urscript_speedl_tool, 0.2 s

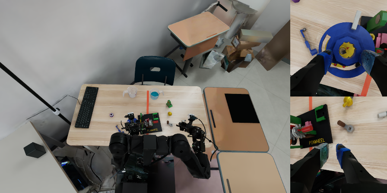R 279 1058 379, -32 75 58, 91 41 -3, 10. L -76 1102 400, -13 83 55, 97 -1 25, 43. Camera 1268, 2 87 50, 100 -2 0

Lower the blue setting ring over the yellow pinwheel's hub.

speedl(in_tool([0.000, 0.000, 0.000, 0.00, 0.00, 0.00]), a=5) # right
rq_move(228) # right
speedl(in_tool([-0.012, 0.002, 0.008, 0.04, -0.02, -0.03]), a=5) # left
rq_move(255) # left
